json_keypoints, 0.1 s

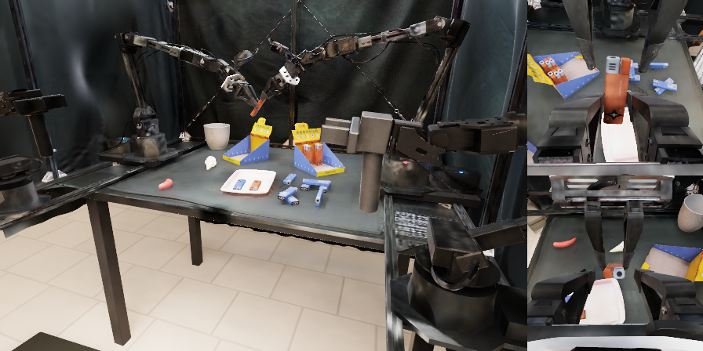R 3 -26 274, 0 82 -58, 100 -1 -1, 45. L 2 8 249, 0 -81 -58, -100 -4 6, 24. Camera -979 -378 350, 89 33 -32, 35 -94 0
{"right": {"points": [2.8, -123.9, 343.7, -30.0, -25.8, 274.7, 35.3, -26.1, 274.0]}, "left": {"points": [2.1, 106.1, 318.5, -19.6, 7.4, 250.1, 24.0, 9.3, 247.5]}}

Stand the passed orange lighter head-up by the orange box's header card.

{"right": {"points": [2.7, -123.9, 343.8, -30.7, -25.7, 274.8, 36.0, -26.2, 274.0]}, "left": {"points": [1.9, 102.7, 322.4, -8.0, 4.0, 254.2, 12.3, 4.9, 253.0]}}
